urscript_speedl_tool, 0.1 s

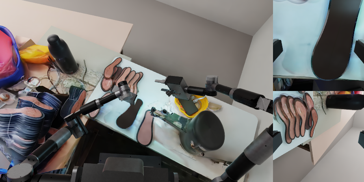R 154 996 459, -73 56 39, -50 -83 25, 78. L -50 1200 437, 1 100 5, 91 1 -42, 72. Camera 1356, 2 92 39, 100 -2 0

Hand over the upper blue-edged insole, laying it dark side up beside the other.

speedl(in_tool([0.000, 0.000, 0.000, 0.00, 0.00, 0.00]), a=5) # right
rq_move(15) # right
speedl(in_tool([-0.026, -0.127, -0.142, 0.05, 0.03, -0.15]), a=5) # left
rq_move(30) # left
